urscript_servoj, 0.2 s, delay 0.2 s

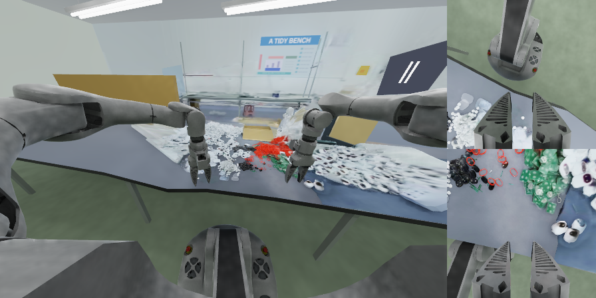R joints 13 -49 -108 -61 141 -79 -40, 279 -348 79, 0 0 -100, 7 -100 0, 59. L joints -11 42 106 -93 1 -20 -77, 254 139 84, 0 0 -100, -34 94 0, 59. Base. Camera -238 28 561, 87 0 -50, 1 -100 1
servoj([0.2271, -0.8577, -1.8781, -1.0697, 2.4618, -1.3859, -0.7049]) # right
rq_move(130) # right
servoj([-0.1921, 0.7411, 1.8471, -1.6151, 0.0210, -0.3545, -1.3364]) # left
rq_move(129) # left
set_base([0.000, 0.000, 0.0000])

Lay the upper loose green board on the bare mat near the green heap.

rq_move(128) # right
rq_move(127) # left
set_base([0.019, -0.003, 0.0139])
